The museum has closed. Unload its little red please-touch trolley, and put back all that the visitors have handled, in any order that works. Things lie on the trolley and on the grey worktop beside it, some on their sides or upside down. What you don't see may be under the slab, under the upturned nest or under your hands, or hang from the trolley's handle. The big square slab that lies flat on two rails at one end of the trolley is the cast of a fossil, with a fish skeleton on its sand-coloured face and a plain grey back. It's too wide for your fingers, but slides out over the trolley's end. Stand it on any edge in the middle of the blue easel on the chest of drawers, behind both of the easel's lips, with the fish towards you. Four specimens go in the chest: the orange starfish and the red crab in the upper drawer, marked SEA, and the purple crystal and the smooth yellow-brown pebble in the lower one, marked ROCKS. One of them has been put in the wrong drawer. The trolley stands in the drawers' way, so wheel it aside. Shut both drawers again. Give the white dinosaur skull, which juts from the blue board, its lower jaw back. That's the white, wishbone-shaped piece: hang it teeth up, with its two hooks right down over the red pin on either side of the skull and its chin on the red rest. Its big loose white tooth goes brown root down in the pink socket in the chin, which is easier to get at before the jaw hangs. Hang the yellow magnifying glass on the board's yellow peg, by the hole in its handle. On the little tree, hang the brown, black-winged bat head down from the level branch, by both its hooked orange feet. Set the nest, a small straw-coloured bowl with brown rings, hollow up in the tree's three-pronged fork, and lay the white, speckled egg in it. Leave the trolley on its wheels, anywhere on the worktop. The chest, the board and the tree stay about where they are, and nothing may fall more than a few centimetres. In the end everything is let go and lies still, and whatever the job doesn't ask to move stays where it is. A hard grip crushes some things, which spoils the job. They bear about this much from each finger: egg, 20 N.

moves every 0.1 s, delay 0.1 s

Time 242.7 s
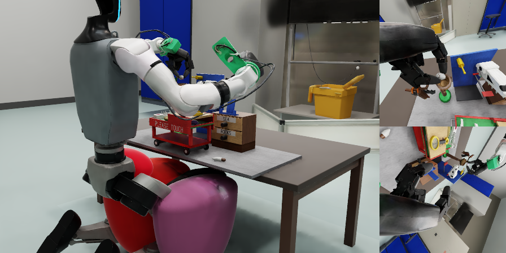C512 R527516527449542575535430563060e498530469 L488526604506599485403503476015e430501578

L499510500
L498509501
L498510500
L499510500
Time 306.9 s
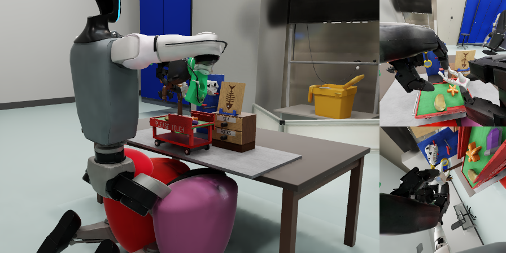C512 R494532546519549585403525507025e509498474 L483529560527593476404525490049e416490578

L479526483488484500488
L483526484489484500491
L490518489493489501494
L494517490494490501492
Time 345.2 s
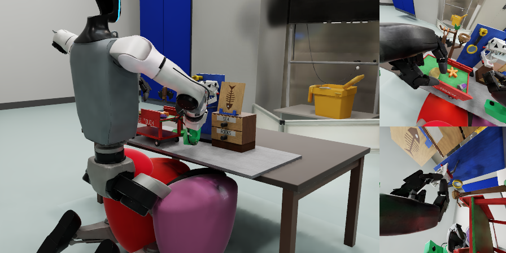C512 R507550566562494578422504562001e500529492 L452546576540585467419516444020e390492569

R500519485479503502509
R502520485479504501509
R503521485479504500512
R503522485479504499510
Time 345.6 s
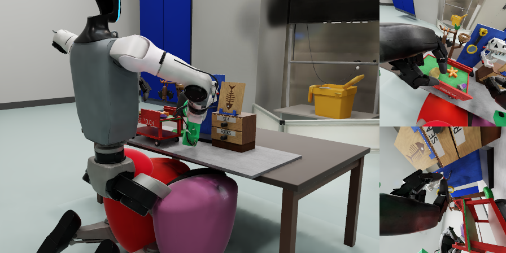C512 R509555561567513573426518564004e505522488 L452546576540585467419516444020e390492569

R507522484479506498513
R509523484479506498511
R511524483479507497514
R513524483479507496512
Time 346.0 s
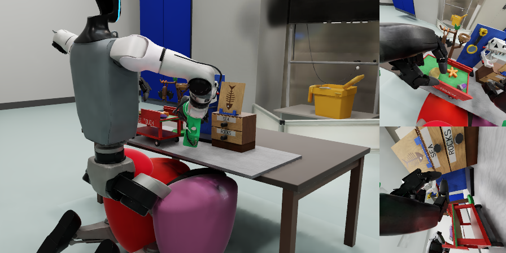C512 R512562556572528564431535563012e506518487 L452546576540585467419516444020e390492569

R509516487486505497510
R509515488488505497513
R510513490489504497512
R510513490489504496510
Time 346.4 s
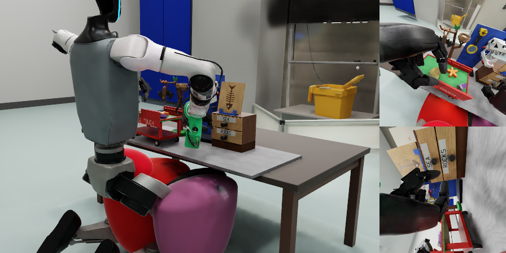C512 R515567552577535554436549560019e507516488 L452546576540585467419516444020e390492569

R508510493492503497508
R507508494493503497511
R507507495493503497510
R507507495493502497509
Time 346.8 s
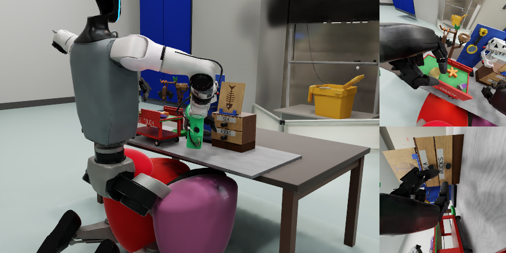C512 R518570550580537547440556557025e507516489 L452546576540585467419516444020e390492569

R507507495493502497507
R508507495493502497506
R508506495494503497506
R506505496496502497505
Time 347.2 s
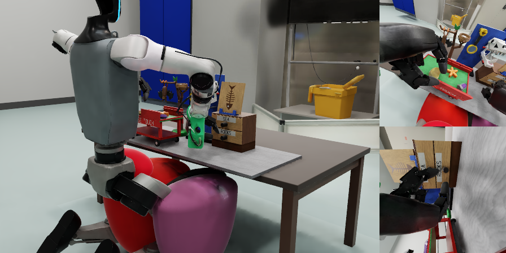C512 R519572549582538543443562554027e507515491 L452546576540585467419516444020e390492569

R503503497498501498505
R502501498499500499505
R501501499499500499505
R502501499499500499505
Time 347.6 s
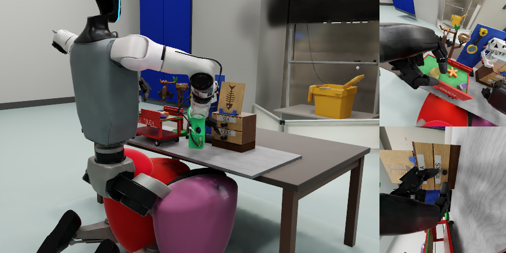C512 R520573549583538541445564553028e507515491 L452546576540585467419516444020e390492569

R502501498499500499505
R501500499500500500505
R500500499500500500505
R501500500500500500505
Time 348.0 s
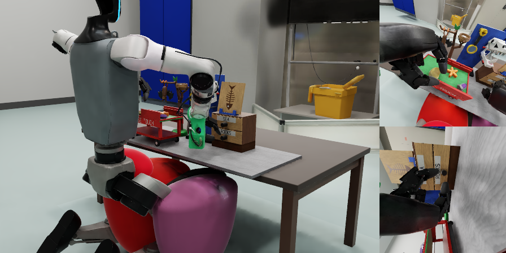C512 R521573548583538540445565553028e507515491 L452546576540585467419516444020e390492569

R506502502500500500505
R510504504500500500505
R511505504500501500505
R508505503500501501505
R507505503500501501505
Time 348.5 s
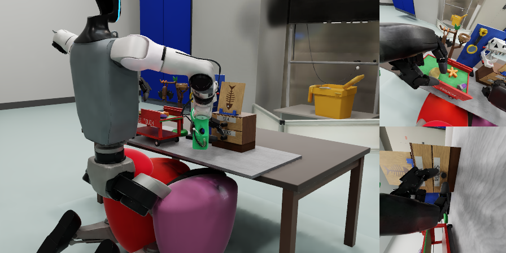C512 R524574549583537541445566552028e506516493 L452546576540585467419516444020e390492569

R506504503500501501505
R506505504500501501505
R505504502500501501505
R503503502
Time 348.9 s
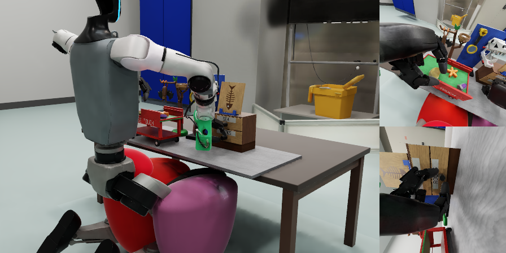C512 R526575551584537541446566552028e505517494 L452546576540585467419516444020e390492569

hold
R500502501501500501481
R500502501501500502481
R500502501501501501475
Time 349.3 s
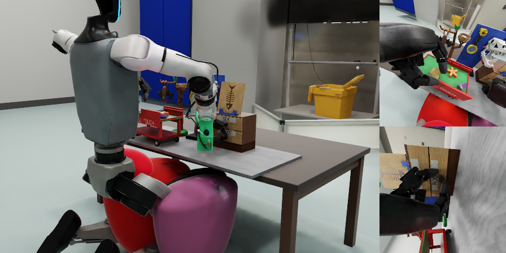C512 R527575551583537541445566552024e505518495 L452546576540585467419516444020e390492569

R500501501500501501483
R500501500500501501491
R499501500500501501491
R499501500500501501491
hold
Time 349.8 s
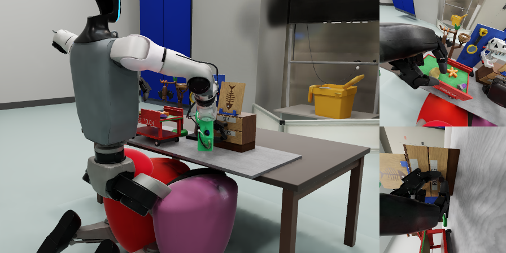C512 R527575551583537541445565552014e505518495 L452546576540585467419516444020e390492569

hold
R495501496
R491501491
R485501485
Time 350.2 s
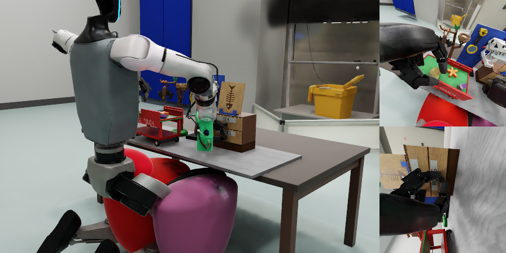C512 R526575551583538540445565553014e505518494 L452546576540585467419516444020e390492569

R482501482
R479502482
R483501483
R486501486
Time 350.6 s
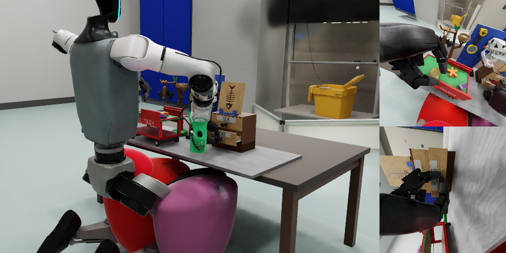C512 R521575545584538539445564554014e507517490 L452546576540585467419516444020e390492569

R488502489
R490502490
R490501491
R491501492
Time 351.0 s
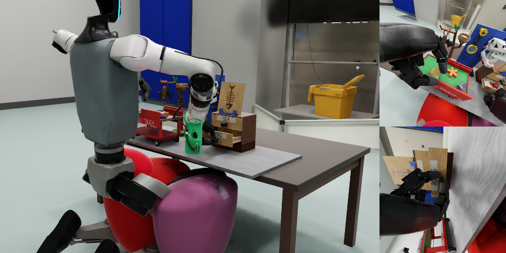C512 R518575542584538539446565554014e507516487 L452546576540585467419516444020e390492569

R492502492
R492502492
R492501492
R493501494
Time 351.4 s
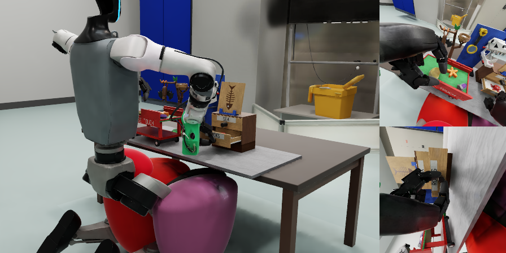C512 R516575540584538539446565554014e507516486 L452546576540585467419516444020e390492569

R495501496
R497501497
R498501498
R498501498
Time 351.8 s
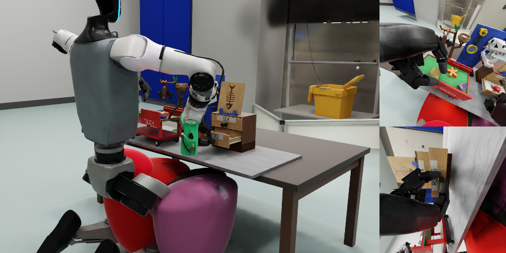C512 R515575539584538539446565554014e507516485 L452546576540585467419516444020e390492569

R498501498
R498501499
R499501499
hold
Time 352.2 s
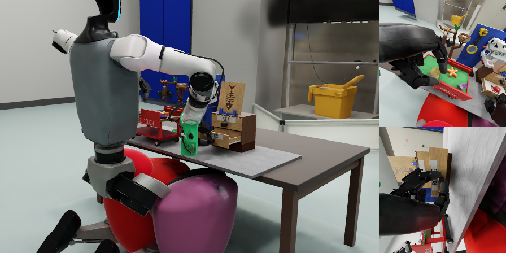C512 R515575538584537540446565553014e507516485 L452546576540585467419516444020e390492569

hold
R499501499500500500514
R499501499500500500508
R499501499500500500523
R499500499500500500520
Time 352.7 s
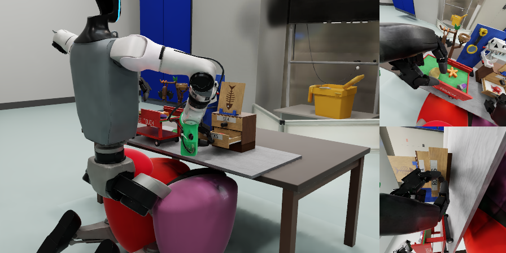C512 R515575538584537540446565553016e507516485 L452546576540585467419516444020e390492569

R500499500500500500517
R501498501501500500512
R496496498501500500509
R491494496501500500507
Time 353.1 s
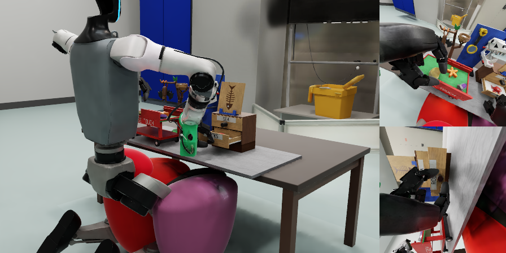C512 R514576538583538540445565553027e507516484 L452546576540585467419516444020e390492569

R488493496500500500506
R491495498500500500505
R493496499500499500505
R494496498500499499505e501494504
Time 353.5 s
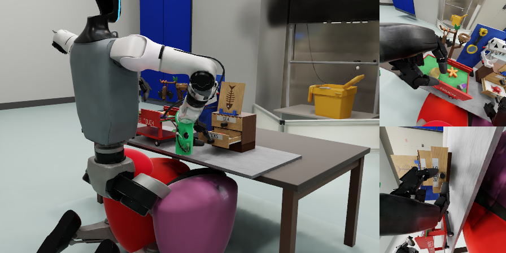C512 R511574536583538540445565553029e508515483 L452546576540585467419516444020e390492569

R493496497501499499505e502494505
R492496497501500500505
R490498496500500501505
R491497498500500501505
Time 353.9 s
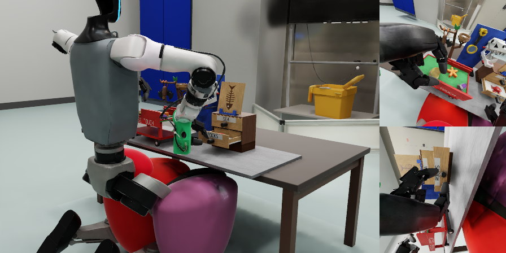C512 R509573535584537540446565553029e508514484 L452546576540585467419516444020e390492569

R495497499500500500505
R498498500500500500505
R500498501501499500505
R500499501501499500505
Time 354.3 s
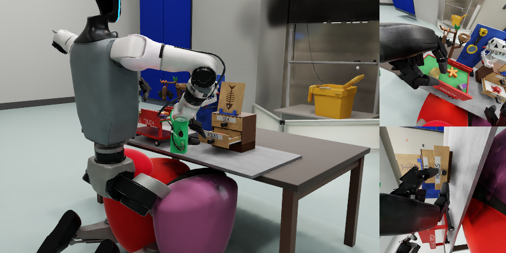C512 R507573534584538540445565553029e508513484 L452546576540585467419516444020e390492569

R500499501501499500505
R500499501500500499505
R500499501500500500505
hold
